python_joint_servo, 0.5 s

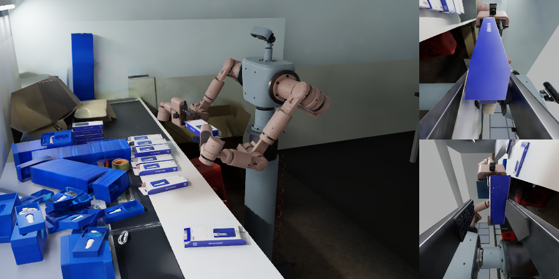R joints -64 76 80 -83 108 92 16, 391 -64 299, -17 98 0, 0 0 -100, 47. L joints -121 -99 79 -85 -89 118 -27, 375 129 283, -33 -94 0, 0 0 100, 29. Camera 944 1739 874, -32 -88 -34, -94 34 0
right.servo_j([-1.125, 1.325, 1.401, -1.444, 1.882, 1.607, 0.278])
right.gripper.move(0.047)
left.servo_j([-2.108, -1.723, 1.376, -1.476, -1.547, 2.060, -0.463])
left.gripper.move(0.029)

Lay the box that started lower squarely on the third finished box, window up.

right.servo_j([-1.108, 1.330, 1.389, -1.390, 1.885, 1.636, 0.239])
right.gripper.move(0.046)
left.servo_j([-2.106, -1.729, 1.376, -1.479, -1.543, 2.052, -0.464])
left.gripper.move(0.025)
